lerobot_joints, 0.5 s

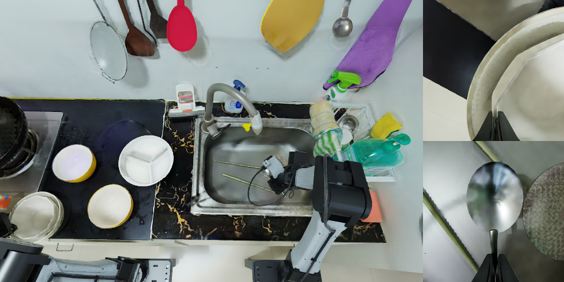R joints -10 123 45 3 -13 -47, 334 -251 59, 29 18 -94, 62 -78 4, 6. L joints 78 115 89 -59 12 43, 119 611 243, 22 4 -98, 56 -82 9, 4. Camera 63 14 1003, 43 -1 -90, 1 -100 1
{"right_j1.pos": -10.3, "right_j2.pos": 123.0, "right_j3.pos": 44.5, "right_j4.pos": 3.3, "right_j5.pos": -13.1, "right_j6.pos": -47.5, "right_grip.pos": 6, "left_j1.pos": 77.6, "left_j2.pos": 115.4, "left_j3.pos": 89.1, "left_j4.pos": -59.2, "left_j5.pos": 11.8, "left_j6.pos": 42.5, "left_grip.pos": 4}

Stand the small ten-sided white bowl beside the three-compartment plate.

{"right_j1.pos": -10.3, "right_j2.pos": 123.0, "right_j3.pos": 44.5, "right_j4.pos": 3.3, "right_j5.pos": -13.1, "right_j6.pos": -47.5, "right_grip.pos": 0, "left_j1.pos": 77.4, "left_j2.pos": 114.6, "left_j3.pos": 95.6, "left_j4.pos": -63.5, "left_j5.pos": 11.4, "left_j6.pos": 43.0, "left_grip.pos": 0}
